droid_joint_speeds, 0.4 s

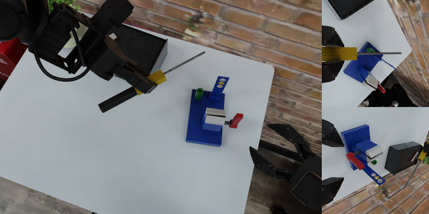R joints 16 -67 1 -138 -18 24 30, 423 -145 149, 51 64 -57, 85 -26 47, 61. L joints 52 114 57 -114 118 51 3, 437 155 200, 24 -50 -84, -63 -73 26, 27. Camera 174 15 771, 35 14 -93, 38 -93 0

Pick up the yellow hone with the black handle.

[-1.01, 0.17, 1.07, -0.01, 1.21, -0.34, 0.30, 0.54, 0.30, -0.06, -0.03, -0.13, 1.23, -1.26, 1.04, 1.00]
